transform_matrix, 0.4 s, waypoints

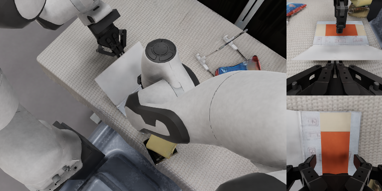R 336 113 45, 0 0 -100, -10 -100 0, 78. L 371 287 90, -8 -70 -71, -99 11 0, 1. Camera 107 -23 828, 26 21 -94, 63 -78 0
right matrix: 0.995 -0.096 0.000 0.336 -0.096 -0.995 -0.002 0.113 0.000 0.002 -1.000 0.045; gripper: 0.078
left matrix: -0.078 -0.994 -0.081 0.371 -0.702 0.112 -0.703 0.287 0.708 0.002 -0.707 0.090; gripper: 0.001

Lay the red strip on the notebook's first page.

right matrix: 0.996 -0.093 0.015 0.359 -0.094 -0.966 0.241 0.099 -0.008 -0.241 -0.970 0.078; gripper: 0.019
left matrix: -0.077 -0.994 -0.078 0.361 -0.701 0.109 -0.705 0.279 0.709 0.001 -0.705 0.099; gripper: 0.000
